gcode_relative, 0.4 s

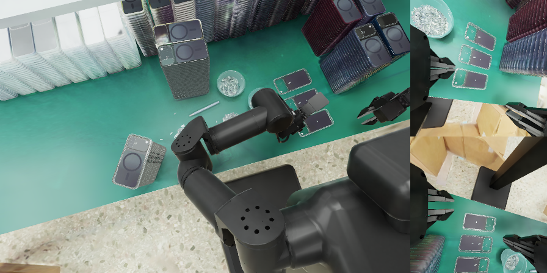R 208 -339 117, -7 25 -97, 96 27 0, 19. L 277 -107 77, 16 -49 -86, -94 -33 1, 2. Camera 127 293 968, 20 -6 -98, -27 -96 0

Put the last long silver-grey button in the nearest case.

T1 G91 G1 X0.0 Y0.0 Z0.0 A0.0 B0.0 C0.0 S19.9
T2 G91 G1 X-17.8 Y-73.6 Z-28.9 A-4.0 B-2.4 C-2.5 S0.0
